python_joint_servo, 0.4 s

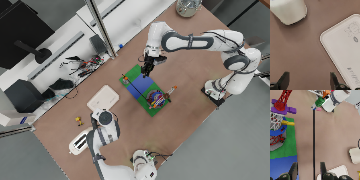R joints 9 37 32 -64 27 98 -147, 518 0 382, -41 59 -70, 14 80 59, 39. L joints 1 -10 -17 -130 16 122 -87, 493 456 266, 8 28 -96, 90 -43 -5, 67. Camera 409 205 1181, 10 -9 -99, -68 -74 0
right.servo_j([0.159, 0.642, 0.567, -1.125, 0.464, 1.705, -2.560])
right.gripper.move(0.039)
left.servo_j([0.009, -0.167, -0.289, -2.276, 0.285, 2.133, -1.525])
left.gripper.move(0.067)

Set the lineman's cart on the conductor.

right.servo_j([0.158, 0.642, 0.567, -1.125, 0.464, 1.705, -2.558])
left.servo_j([0.127, 0.242, -0.180, -1.883, 0.158, 2.025, -1.861])
